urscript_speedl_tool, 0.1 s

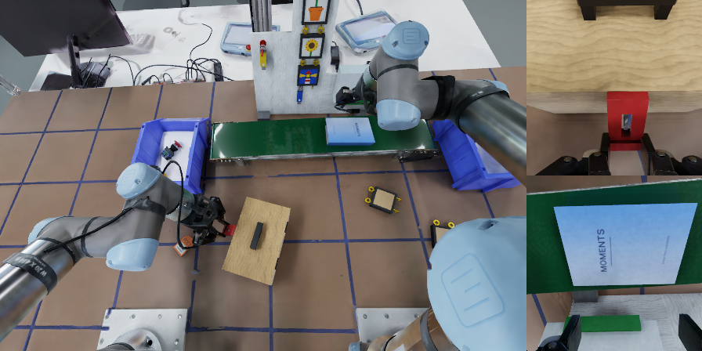R 259 626 521, 1 95 31, -100 0 4, 86. L -159 703 151, 37 92 -12, -29 0 -96, 31. Camera 814, -5 91 41, 100 6 0

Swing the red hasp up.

speedl(in_tool([0.000, 0.000, 0.000, 0.00, 0.00, 0.00]), a=5) # right
rq_move(3) # right
speedl(in_tool([-0.004, 0.005, -0.057, 0.02, -0.69, 0.04]), a=5) # left
rq_move(203) # left
